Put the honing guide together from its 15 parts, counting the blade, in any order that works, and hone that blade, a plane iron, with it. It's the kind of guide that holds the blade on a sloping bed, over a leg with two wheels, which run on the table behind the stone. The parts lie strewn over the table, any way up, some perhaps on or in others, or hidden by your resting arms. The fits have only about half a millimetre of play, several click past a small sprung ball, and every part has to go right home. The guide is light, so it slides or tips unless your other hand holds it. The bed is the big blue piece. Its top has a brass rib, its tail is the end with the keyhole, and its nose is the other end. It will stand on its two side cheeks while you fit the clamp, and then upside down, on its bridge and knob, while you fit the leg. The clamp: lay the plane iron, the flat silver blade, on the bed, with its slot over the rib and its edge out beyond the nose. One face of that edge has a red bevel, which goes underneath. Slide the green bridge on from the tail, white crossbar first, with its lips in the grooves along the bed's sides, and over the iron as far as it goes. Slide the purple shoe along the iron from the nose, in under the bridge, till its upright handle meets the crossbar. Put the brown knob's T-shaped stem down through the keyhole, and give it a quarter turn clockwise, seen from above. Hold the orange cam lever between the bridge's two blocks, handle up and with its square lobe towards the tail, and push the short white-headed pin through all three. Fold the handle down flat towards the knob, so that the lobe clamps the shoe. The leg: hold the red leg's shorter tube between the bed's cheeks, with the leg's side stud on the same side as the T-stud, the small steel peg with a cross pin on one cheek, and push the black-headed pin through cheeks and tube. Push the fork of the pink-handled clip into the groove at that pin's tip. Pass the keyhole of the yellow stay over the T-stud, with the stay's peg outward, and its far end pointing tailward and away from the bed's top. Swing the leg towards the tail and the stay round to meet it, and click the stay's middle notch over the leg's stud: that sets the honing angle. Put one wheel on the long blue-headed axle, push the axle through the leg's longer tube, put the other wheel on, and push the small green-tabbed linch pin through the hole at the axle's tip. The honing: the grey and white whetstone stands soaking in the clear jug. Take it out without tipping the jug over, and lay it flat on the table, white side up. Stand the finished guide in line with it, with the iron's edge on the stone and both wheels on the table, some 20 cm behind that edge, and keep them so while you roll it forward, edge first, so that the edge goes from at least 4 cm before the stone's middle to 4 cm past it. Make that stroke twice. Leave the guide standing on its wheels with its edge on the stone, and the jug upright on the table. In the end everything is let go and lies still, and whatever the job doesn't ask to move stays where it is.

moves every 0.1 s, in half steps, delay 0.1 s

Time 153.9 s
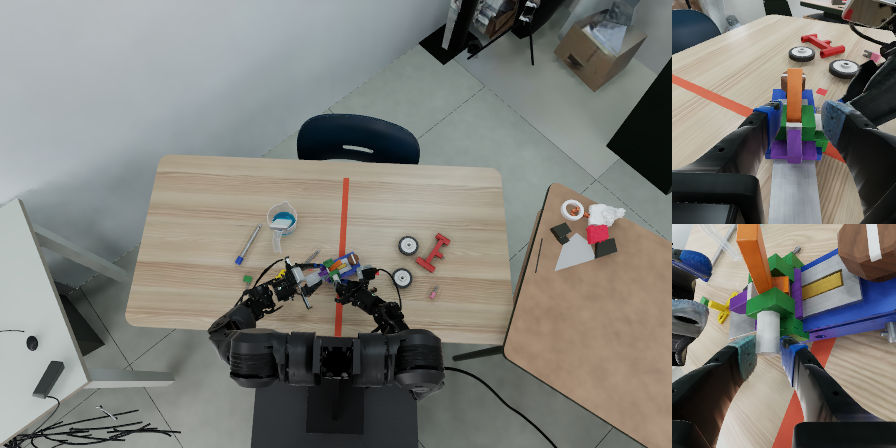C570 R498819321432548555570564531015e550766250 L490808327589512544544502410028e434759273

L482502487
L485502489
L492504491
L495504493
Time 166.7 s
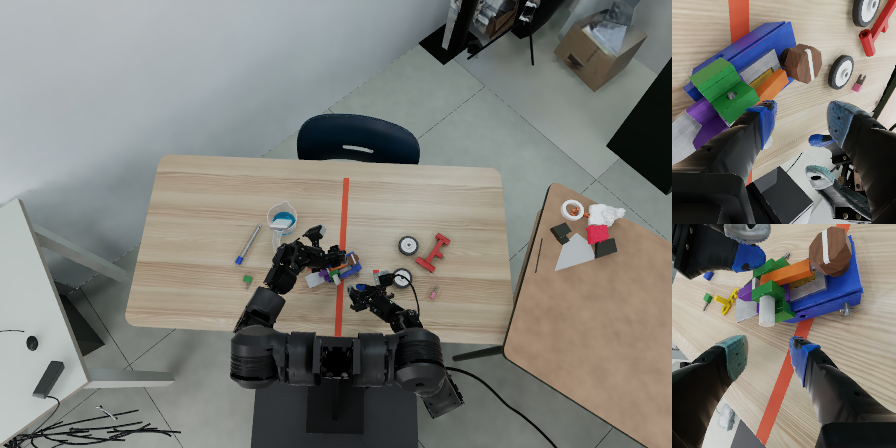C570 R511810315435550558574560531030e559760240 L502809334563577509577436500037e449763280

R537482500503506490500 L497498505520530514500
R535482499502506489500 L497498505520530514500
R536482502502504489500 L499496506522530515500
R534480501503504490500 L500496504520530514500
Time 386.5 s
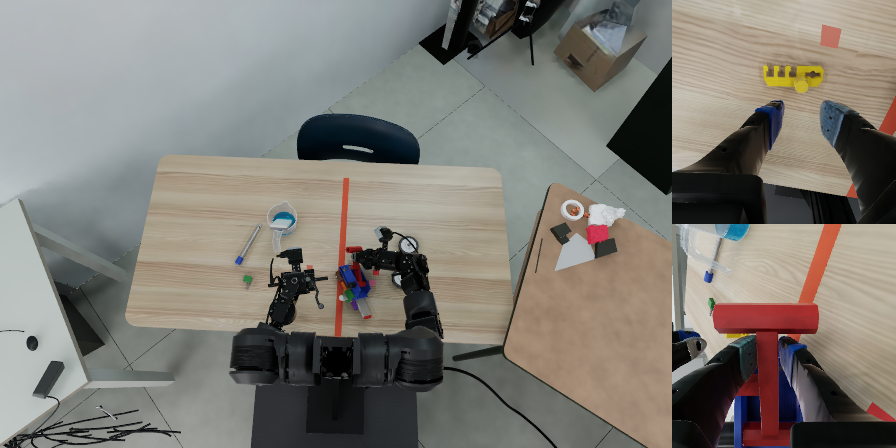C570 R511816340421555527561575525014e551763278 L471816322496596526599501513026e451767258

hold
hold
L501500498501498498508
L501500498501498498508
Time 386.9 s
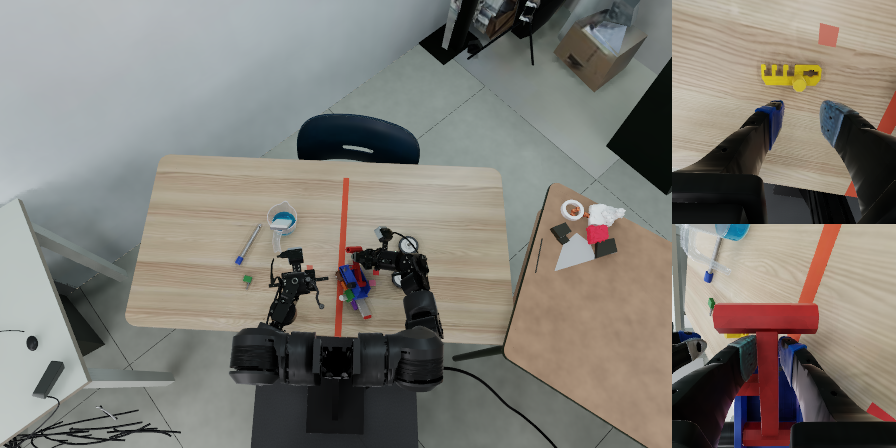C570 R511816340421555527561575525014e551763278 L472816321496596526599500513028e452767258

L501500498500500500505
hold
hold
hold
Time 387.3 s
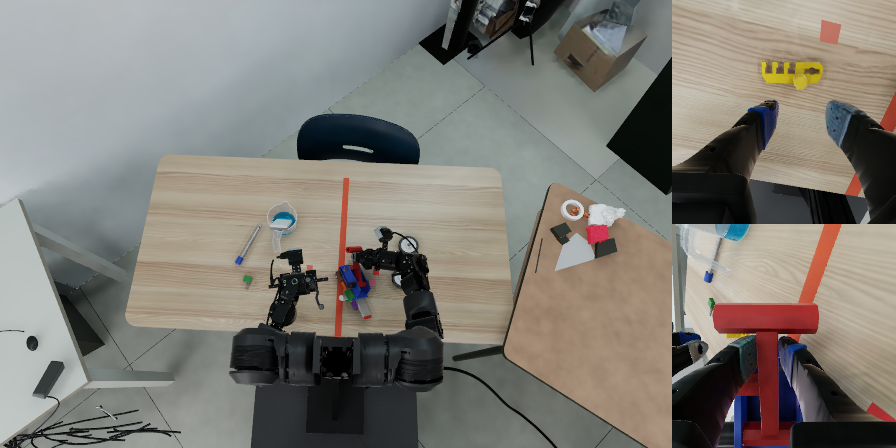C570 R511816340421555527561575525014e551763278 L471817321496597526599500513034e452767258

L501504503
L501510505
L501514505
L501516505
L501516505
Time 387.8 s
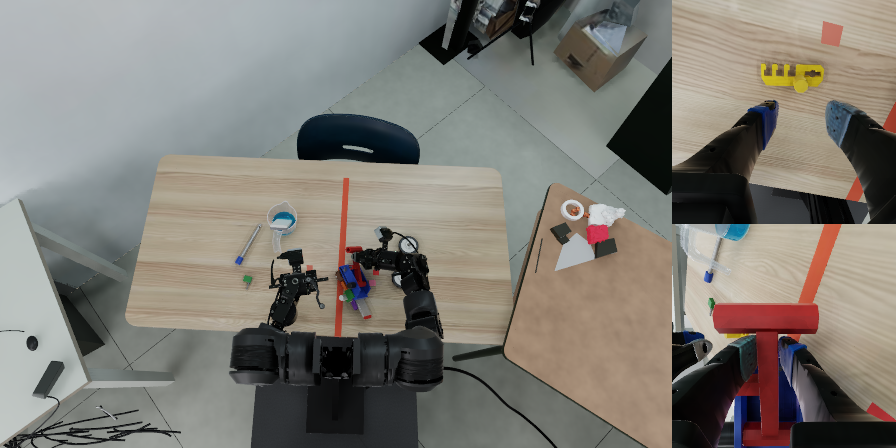C570 R511816340421555527561575525014e551763278 L471818321496596526599501514034e452767258

L500514507
L500514507
L500514507e513502501
L500514507e513502501
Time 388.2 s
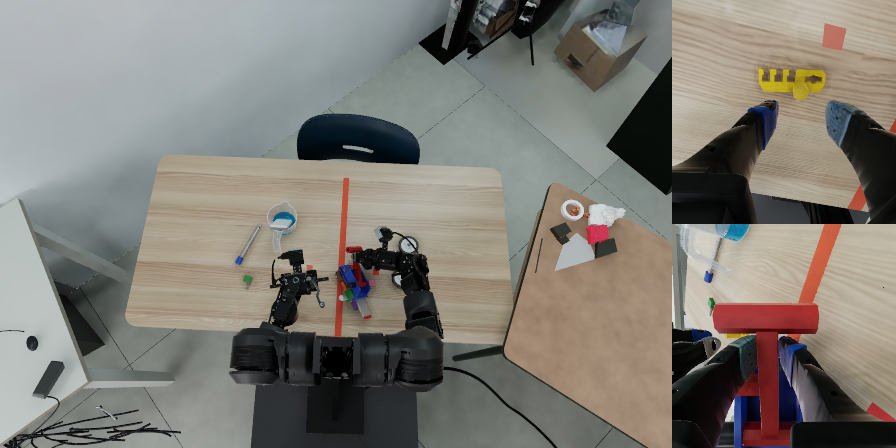C570 R511816340421555527561575525014e551763278 L472821322496596526599500514034e453768259

L501514505
L501514505
L500514507
L500514507
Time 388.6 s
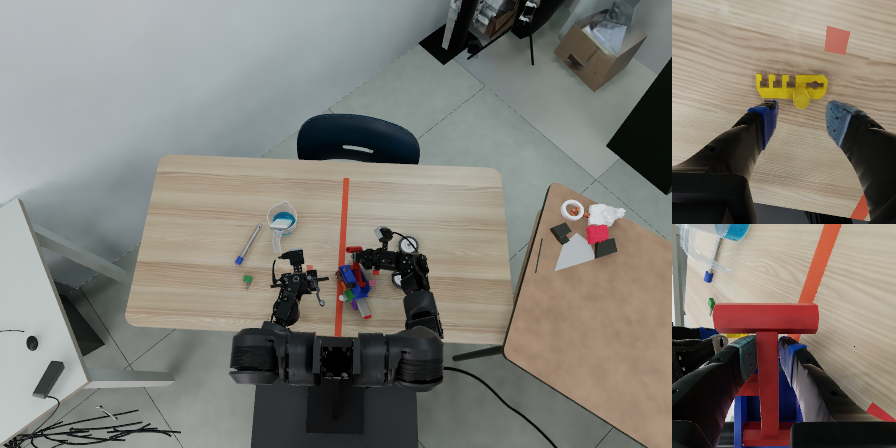C570 R511816340421555527561575525014e551763278 L471824323496596526599501514034e455768259

L500514507
L500514507
L500512507
L500506504
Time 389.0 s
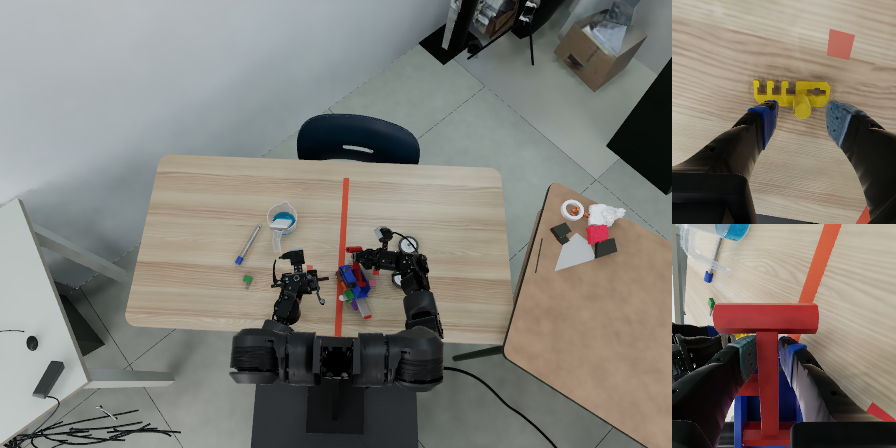C570 R511816340421555527561575525014e551763278 L471827324496596526599501514034e456768260

L500502504
hold
hold
hold
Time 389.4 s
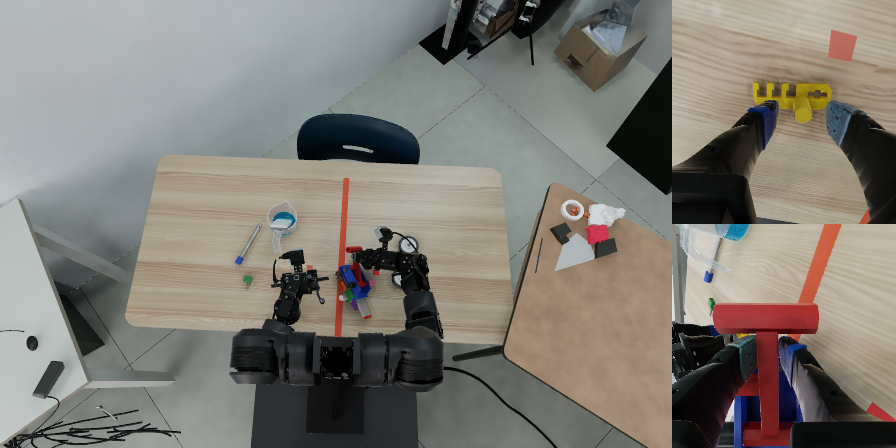C570 R511816340421555527561575525014e551763278 L471828324496596526599501514034e456768260

hold
L501500503501502498466
L502500501499502497466
L498500499500500500481
L498500499499500502490
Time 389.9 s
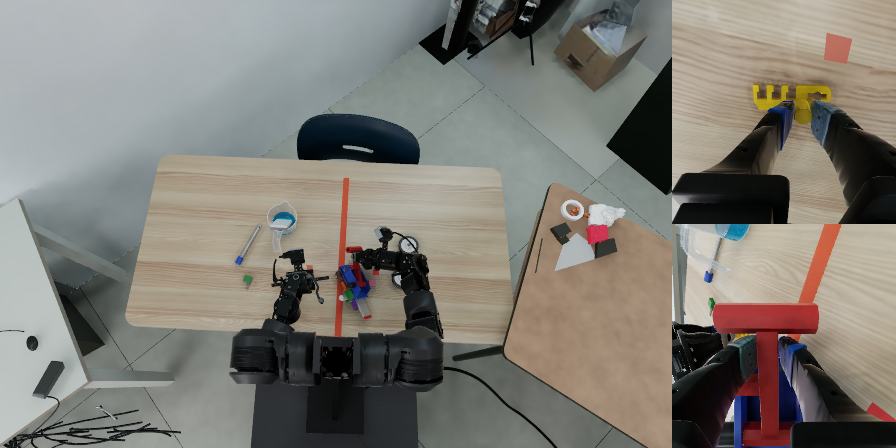C570 R511816340421555527561575525014e551763278 L472828324497596526599500513011e456768261

L498500499499500502490
L500500500500500500490
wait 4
R508496498505508503490
R516494500511514504490
R514496496509512505490
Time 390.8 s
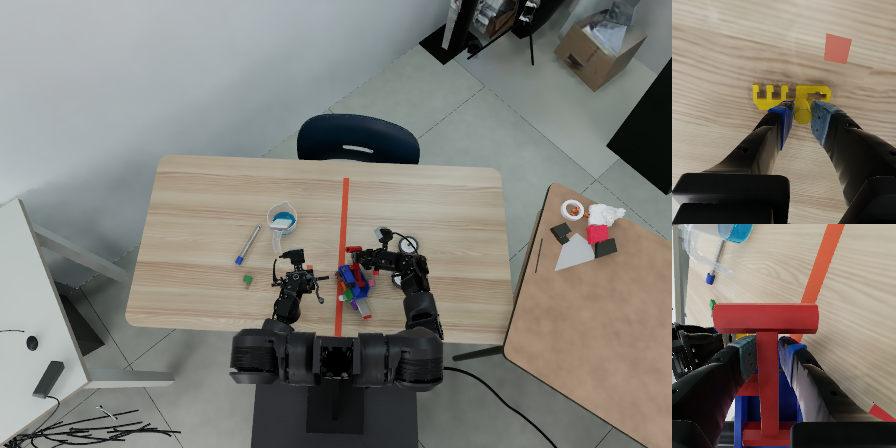C570 R511815340421553530561576525014e552763277 L472828324497596527599499513011e456768261

R515496495509514505490
R514492496513516505490
R517492494513518505490
R517490494515520506490
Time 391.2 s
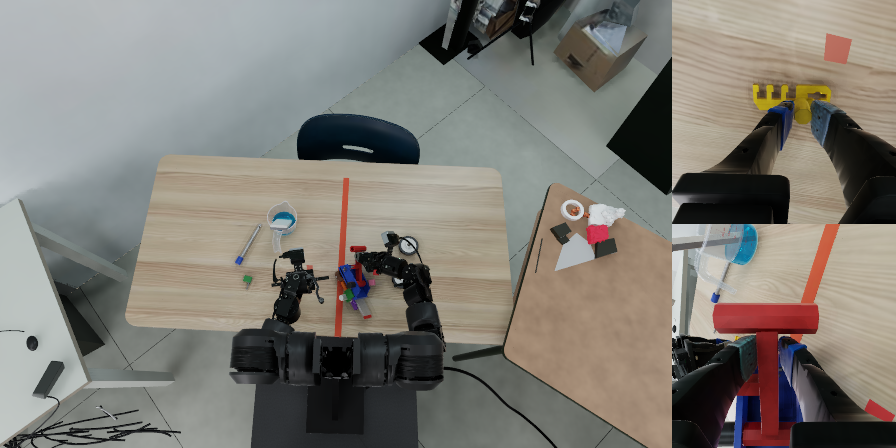C570 R514814340423547543560576525014e553765271 L472828324497596527599499513011e456768261

R511496493509512505490e514500476
R504500493e514496492
R503504495
R501502498
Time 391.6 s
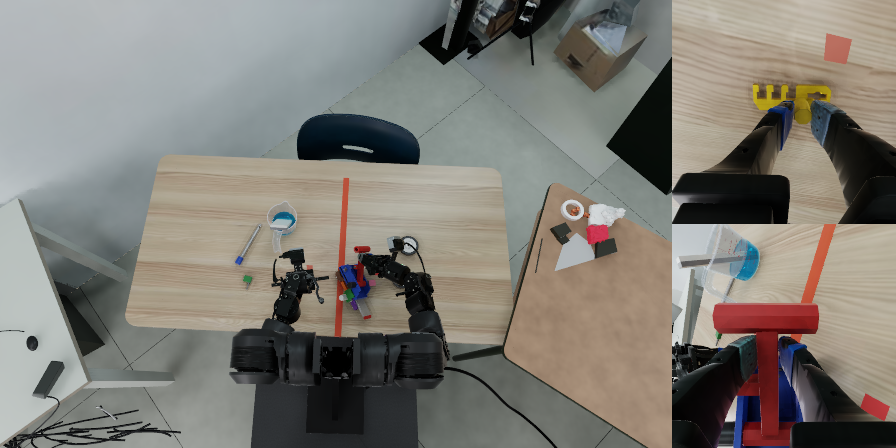C570 R516813340425542551560576524014e555765266 L472828324497596527599499513011e456768261

hold
hold
L498476499
L498450496
L497462501
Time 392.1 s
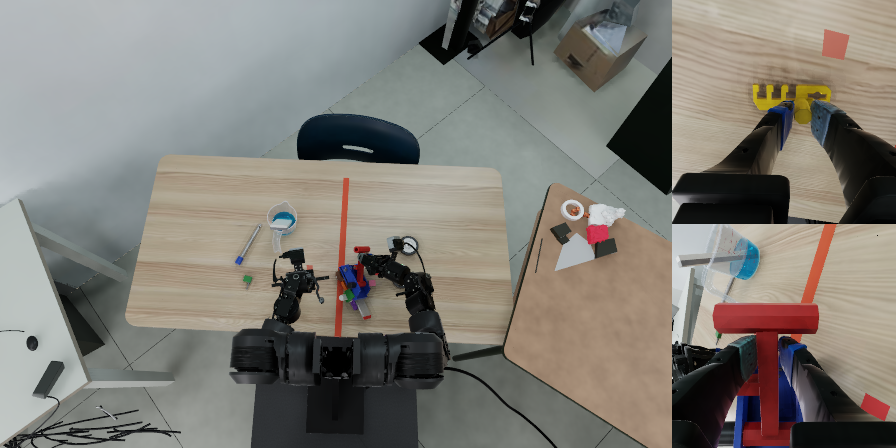C570 R516813339425542551560576524014e555765266 L472825324498597526599499514011e456768261

L497490498
L497504494
L497502494
L499502495
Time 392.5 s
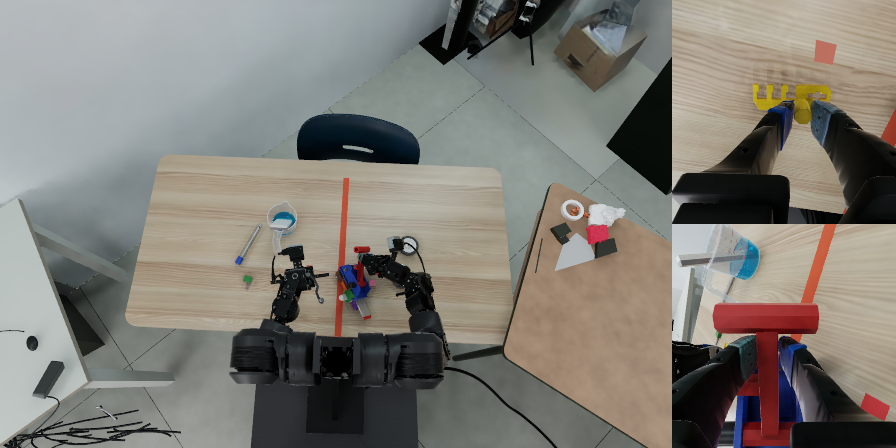C570 R516813339425542551560576524014e555765266 L472821325498596527599498513011e455768260

L498502496
hold
hold
L501498505502504501490e498500503
L504490525511512504490e494500510
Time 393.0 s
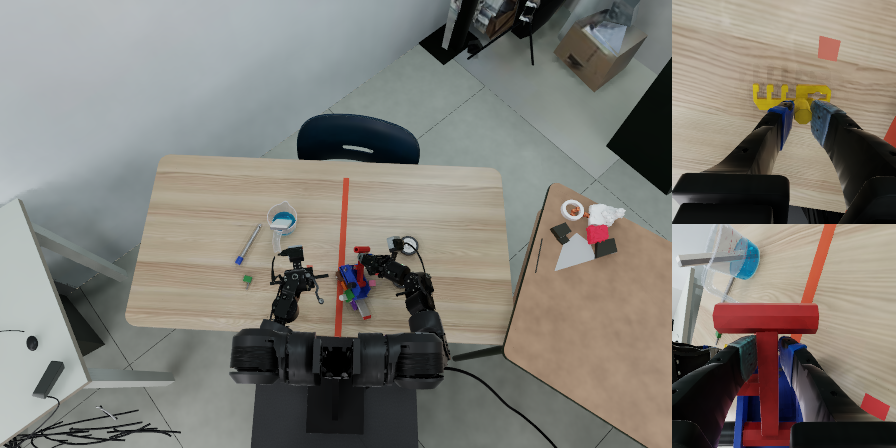C570 R516813339425542551560576524014e555765266 L472821324497596527599499513011e454768260

L509476553523524509490e486498520
L514462580535538511490e477496533
L523448596545548514490e468492539
L532436601551556516490e462488545
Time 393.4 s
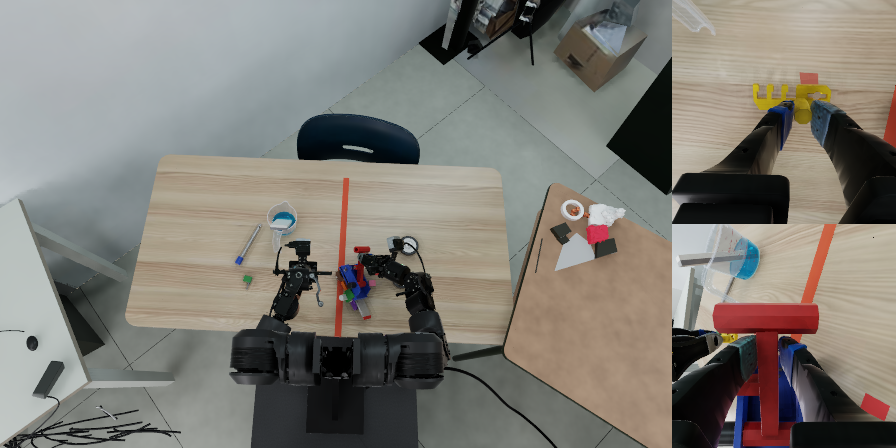C570 R516813339425542551560576524014e555765266 L475817334499590543600505493011e451767264

L547426599554564515490e457482551
L557424586555570513490e453476554
L566426566553576512490e450470554
L564436541546576513490e450464554
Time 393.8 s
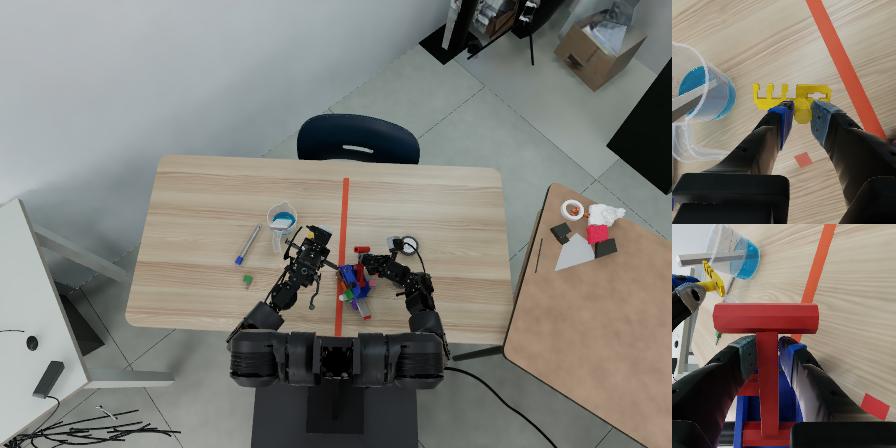C570 R516813339425542551560576524014e555765266 L488804350520570569585523452011e444764273

L560448516540576511490e448458553
L549460496532576509490e449452549
L530476476520572509490e452448544
L509488464511564509490e454446536
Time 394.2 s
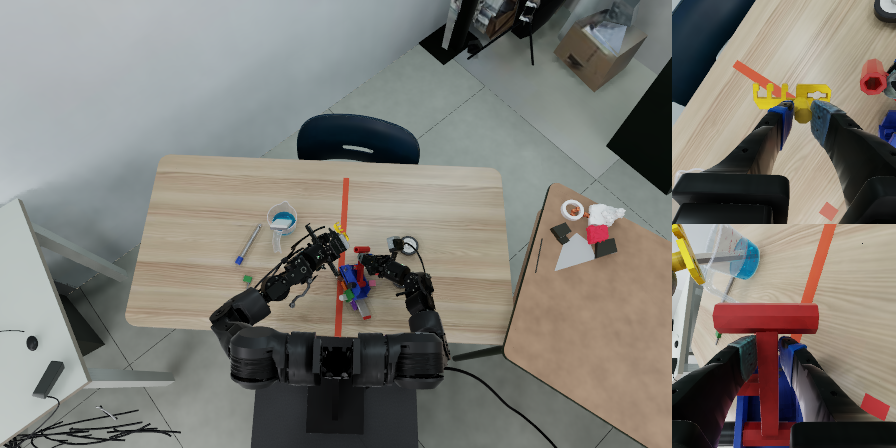C570 R516813339425542551560576524014e555765266 L502796348556556561546541421012e434756282

L494496455503558506490e458448529
L480500454497550505490e463450525
L469502457494540503490e467452518
L464500463492530502490e471458514
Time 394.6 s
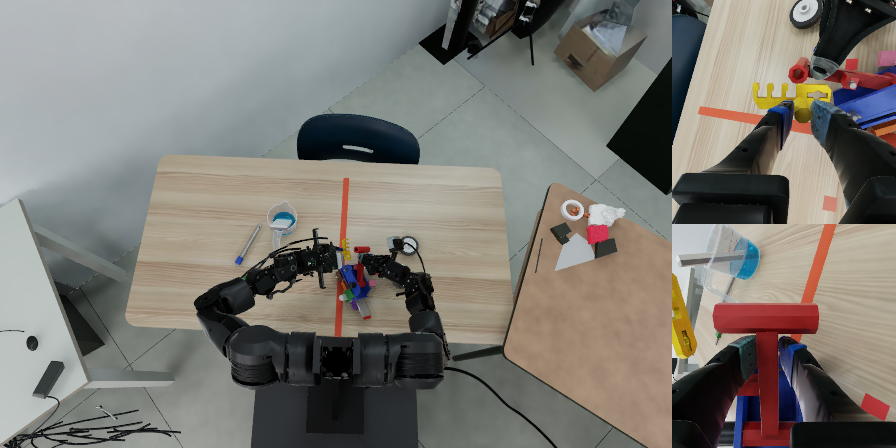C570 R516813339425542551560576524014e555765266 L503797336575558533509541409012e427747287

L465498468492522502490e477464508
L472496481492516502490e484474504
L482494492496508500490e491484504
L494492503e496492502
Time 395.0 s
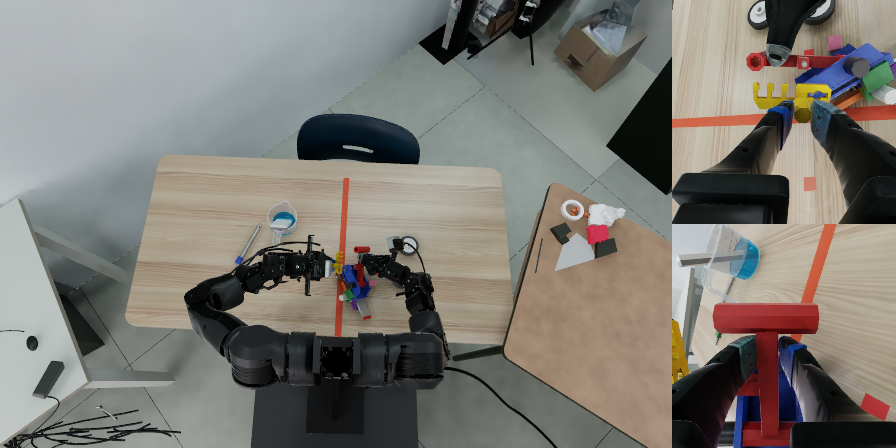C570 R516813339425542551560576524014e555765266 L497798328578561517493534406012e423741288

L498494503
L502494504
L502494504
L501494505
L500496504
L501496503
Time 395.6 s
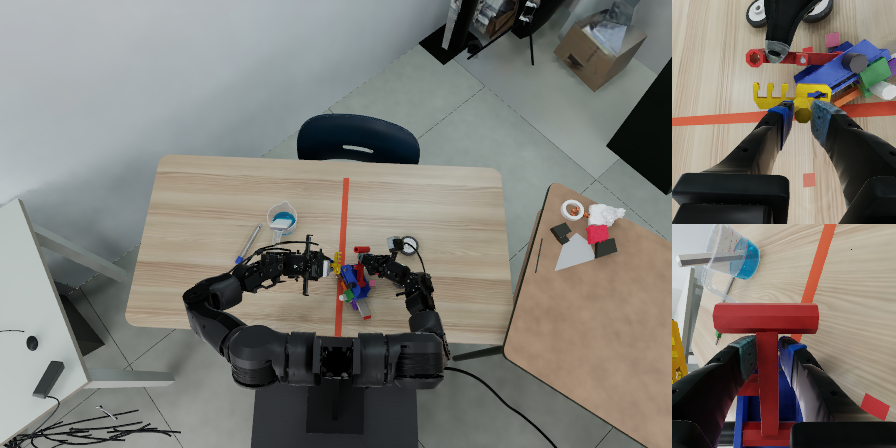C570 R516813339425542551560576524014e555765266 L496798328578561516493534406012e422741289

hold
hold
L505510503
L510520503
L513524501
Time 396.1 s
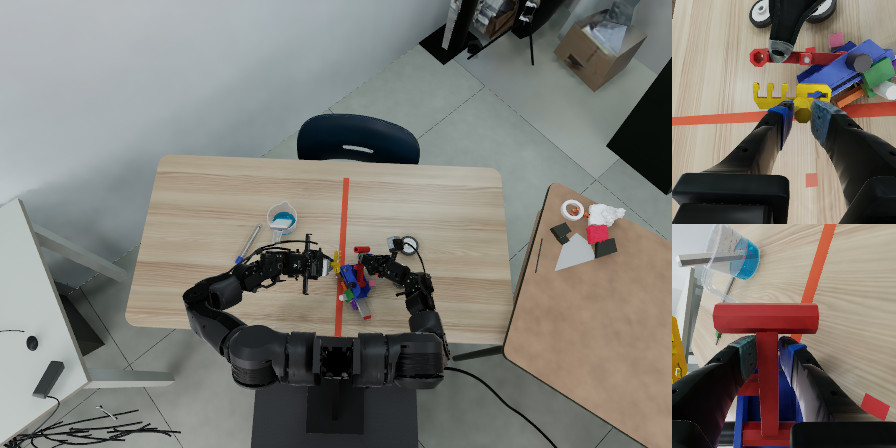C570 R516813339425542551560576524014e555765266 L496798330578560518494535406012e423741289

L516520496e517530491
L513520494e516534484
L514520492
L513524485494502499490
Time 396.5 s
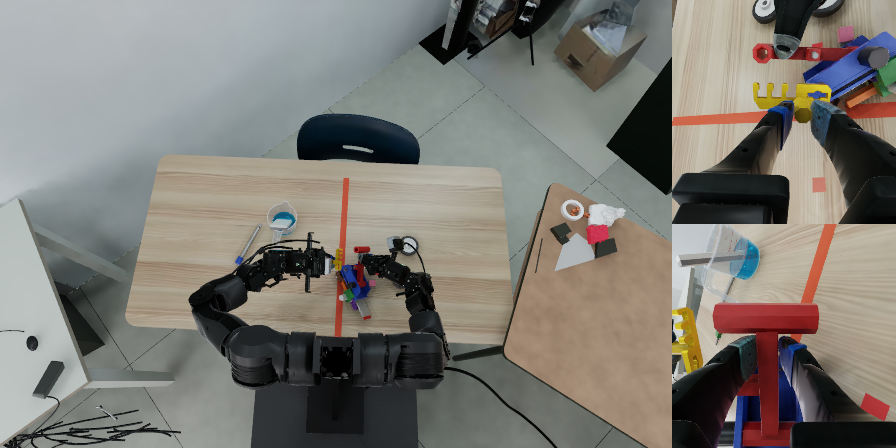C570 R516813339425542551560576524014e555765266 L497802331578560519494536407012e425745288

L514518492
L510514494e514520492
L508508493e509518489
L509504492
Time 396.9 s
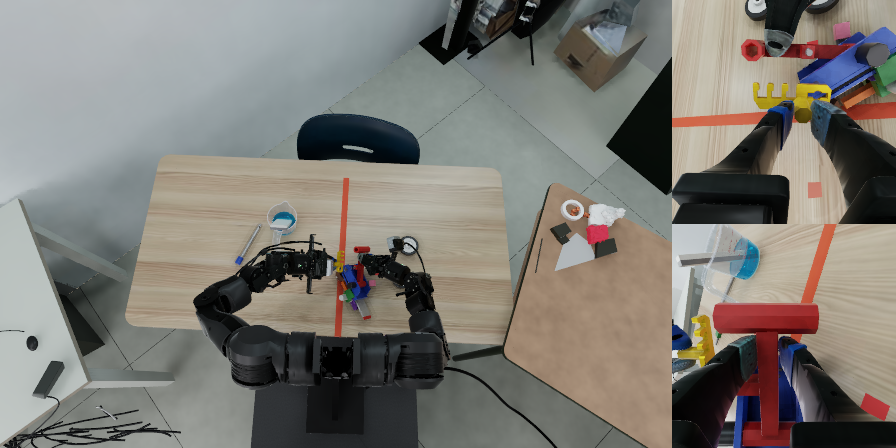C570 R516813339425542551560576524014e555765266 L498804331578560518494535407012e427747287

L506506490
L506502494
L505502496
L505502496
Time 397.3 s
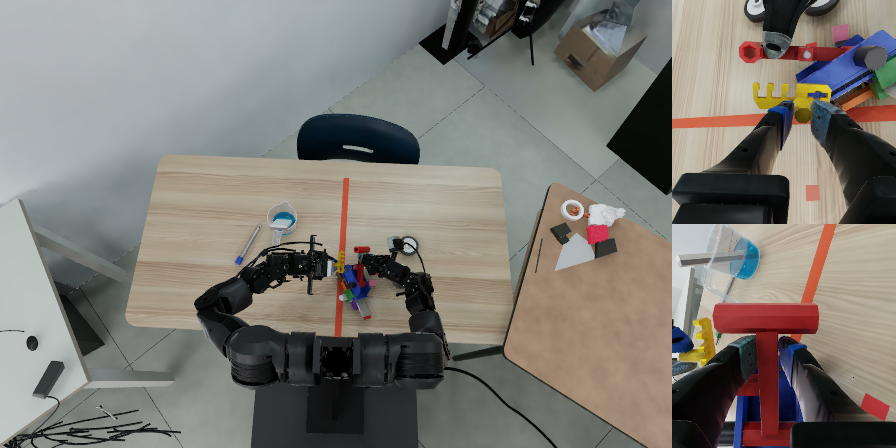C570 R516813339425542551560576524014e555765266 L499804330578560517494534406012e427748287

hold
hold
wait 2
L500504500
L502508501503502499490
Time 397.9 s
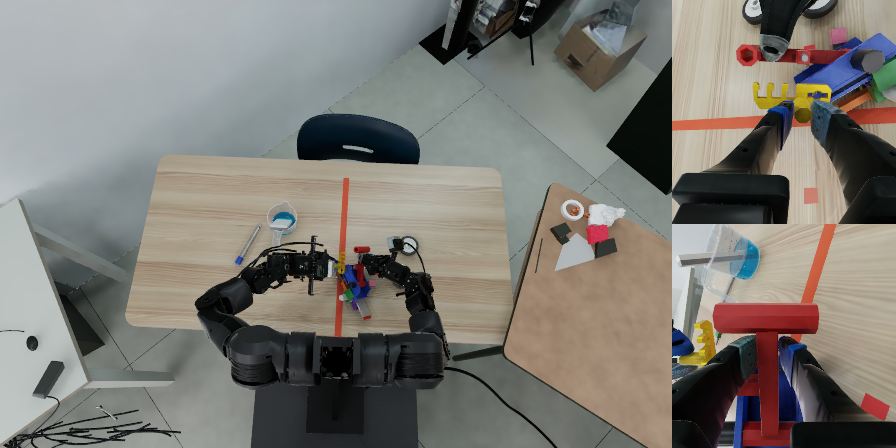C570 R516813339425542551560576524014e555765266 L500805330578560517494534406012e428749287

L506510501
L508510502
L507506500
L504502498
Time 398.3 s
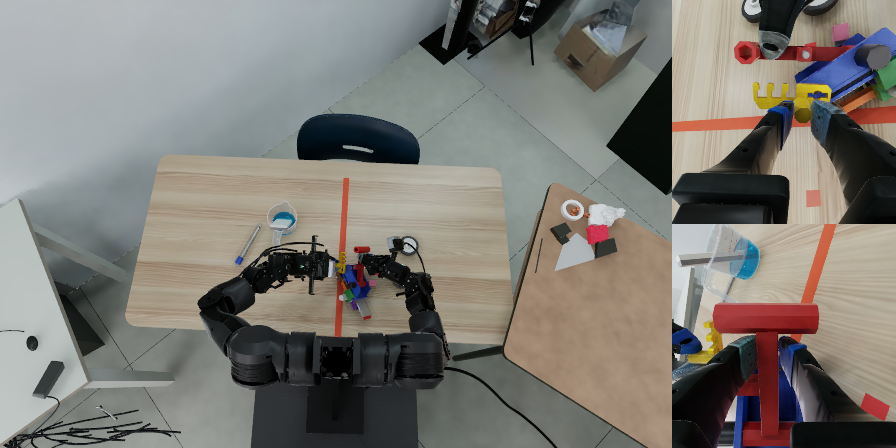C570 R516813339425542551560576524014e555765266 L500806331578560516493535407012e429749287

hold
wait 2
L501502498
L504504498
L504502498
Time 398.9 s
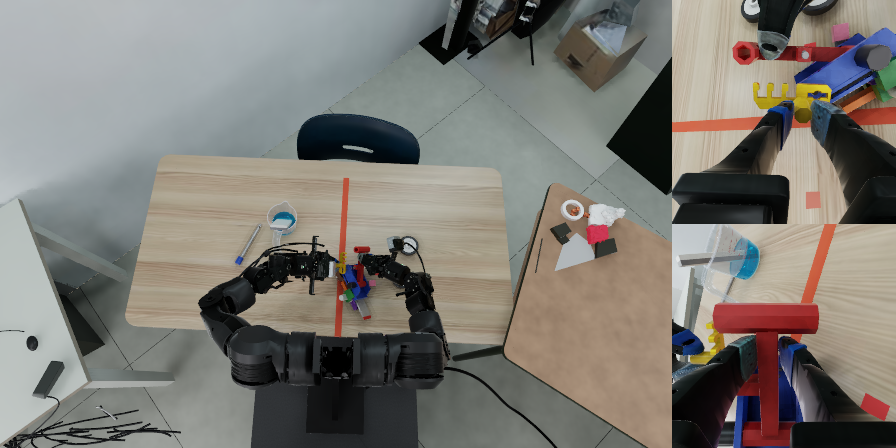C570 R516813339425542551560576524014e555765266 L500807330578560517493535407012e429750287

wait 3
L501498503
L500498504
hold
hold
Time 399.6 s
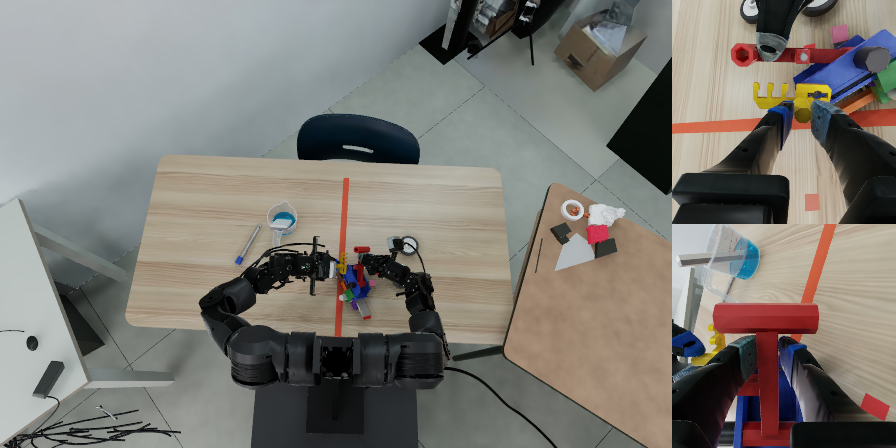C570 R516813339425542551560576524014e555765266 L501807330579560517493535407012e430750287

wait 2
L501500503
L502502504
L507506504
L509508505
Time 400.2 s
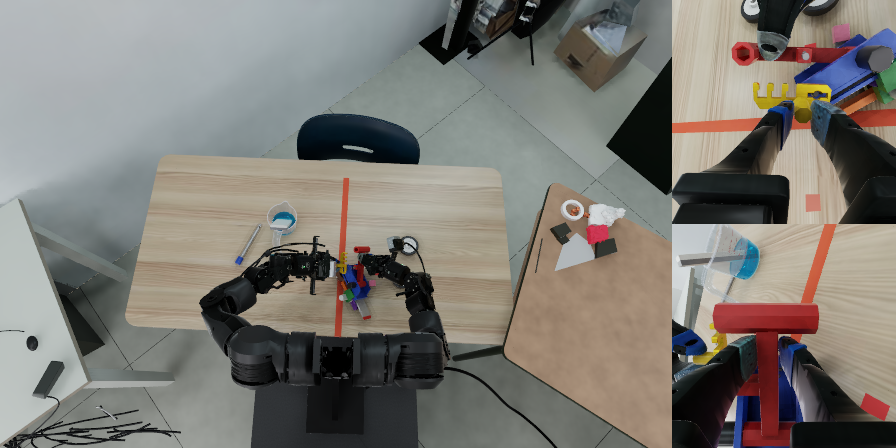C570 R516813339425542551560576524014e555765266 L501807331579560517493535406012e430750287

L510510503
L510510503e515514495
L510510503e515516495
L511512502
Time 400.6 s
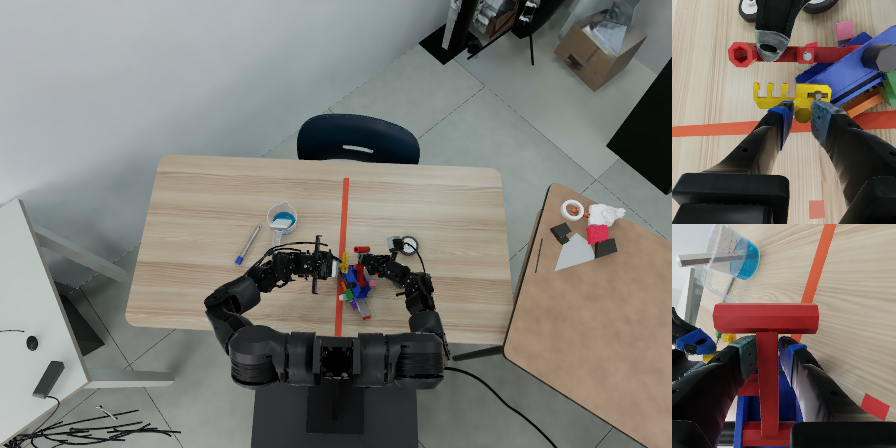C570 R516813340425542551560576524014e555765266 L502809332578560516492535407012e432751288

L507508500
L504504500
hold
L500500500
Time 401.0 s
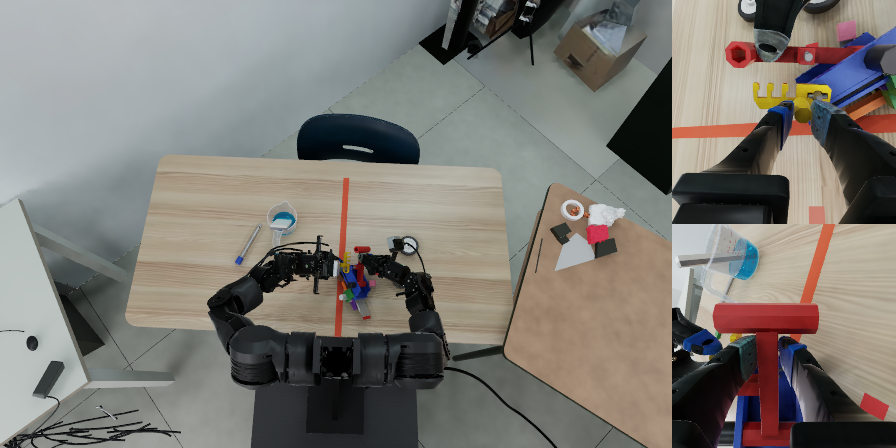C570 R516813340425543551560576524014e555765266 L503810332579560516493535407012e434753288

hold
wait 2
L501498503510510503490
L502496504518522506490
L504494505523528509490
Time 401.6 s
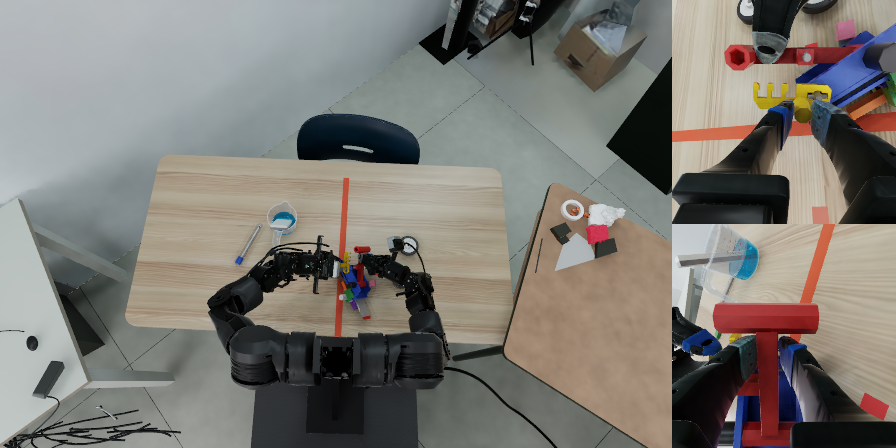C570 R516813340425543551560576524014e555765266 L503810332579560515488538408012e434752288

L504494505523528509490
L504496505523528509490
L504494505522528510490
L504494505522528510490e510502506
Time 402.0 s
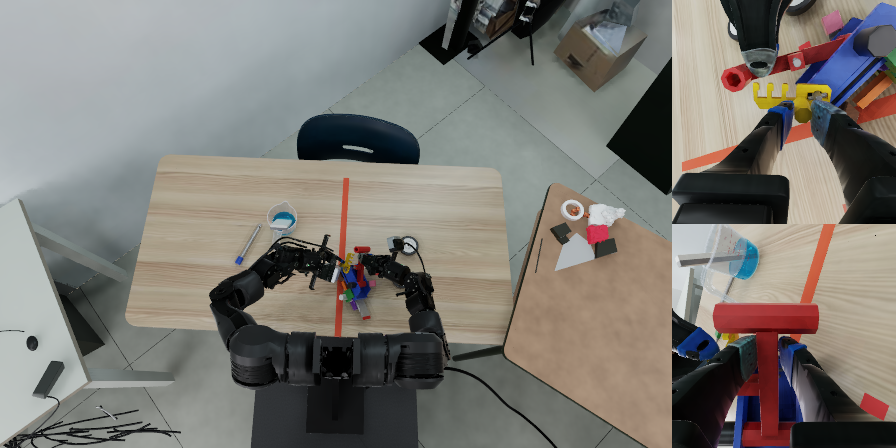C570 R516813339425543551560576524014e555765266 L504809332578563508468550420011e435750292

L505494503523528509490e511506502
L505496503522524506490
L505498503521526508490
L503496502523528509490
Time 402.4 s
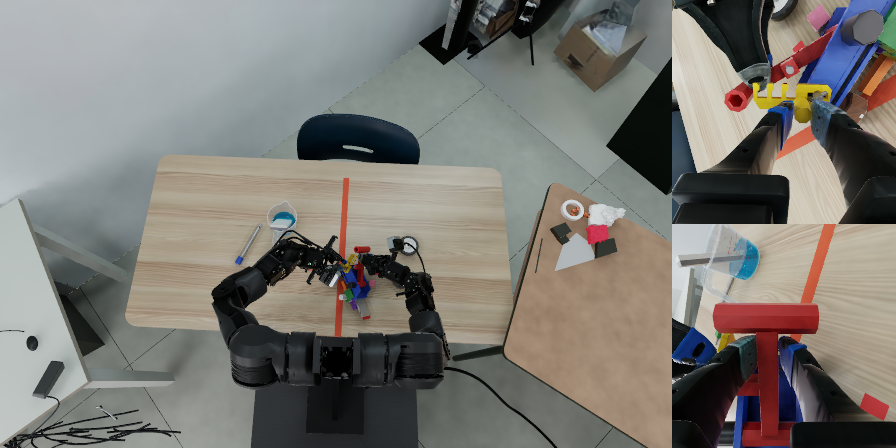C570 R516813340425543551560576524014e555765266 L505809331575566503450559436011e436750293

L505496503523528509490e509500505
L503496502513516505490e505506499
L502498504
hold
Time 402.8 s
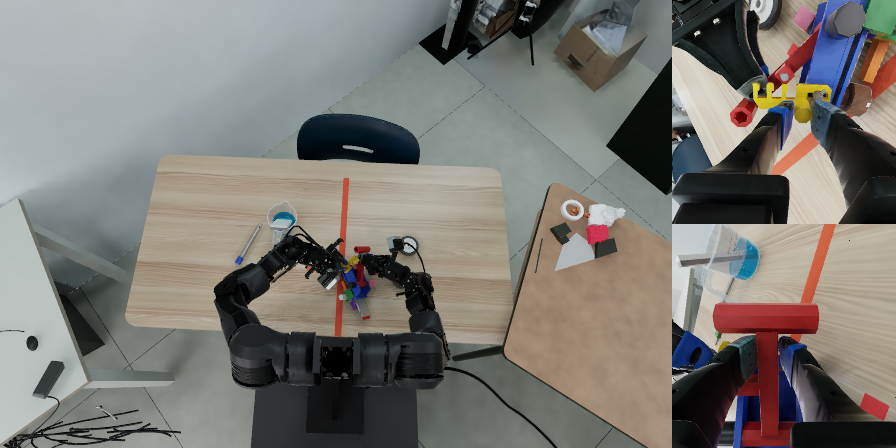C570 R516813340425543551560576524014e555765266 L505809331572570499439562451011e437750295

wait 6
R504498498502502501490 L500500500
R506498497505506503490 L499500497500500500490
R504498498505504503490 L499502497
hold
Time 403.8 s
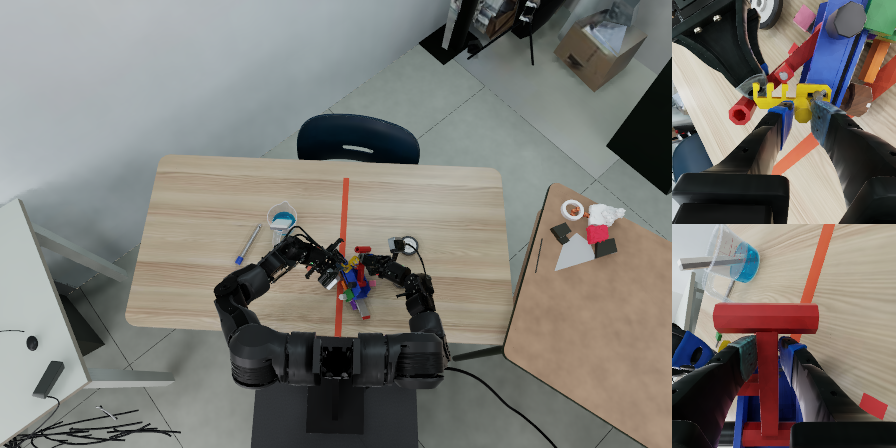C570 R517813340426541553560576524014e555765266 L505809331572570500439563451011e437750295

hold
hold
R500498500 L503496499508512502490
R503498502502502501490 L504494500518522506490
L504494500521528508490
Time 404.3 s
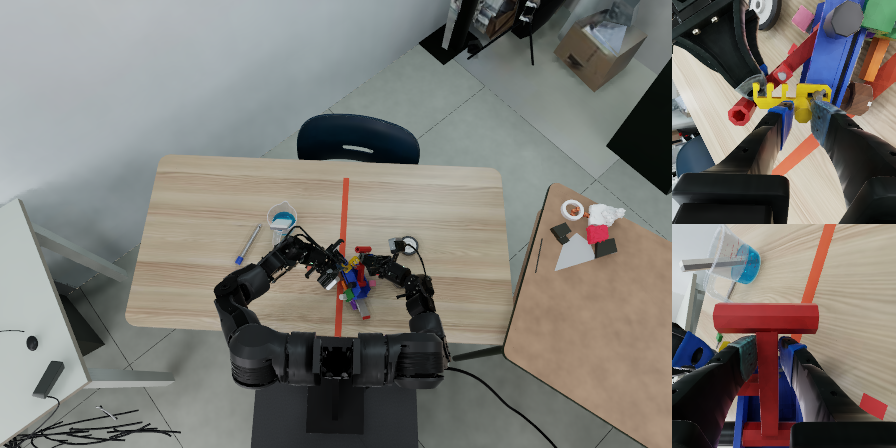C570 R517812339426540554560576525014e555765265 L506808331571570499437564456011e438749295

L504494500523530509490
L504494500523530509490e509506501
L504494500523528509490e509510496
Re514494504 L507498495518526508490
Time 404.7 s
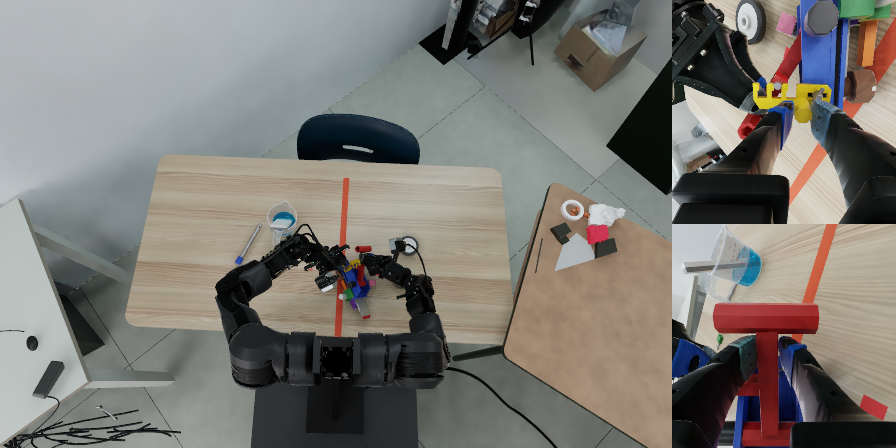C570 R517812340426539555559577525014e555765265 L506808331566575496426565481011e439748297

Re516494505 L506500494520528509490
R499504497 L505498496522530510490
L502496497522528510490
L501496498513518505490e503502499
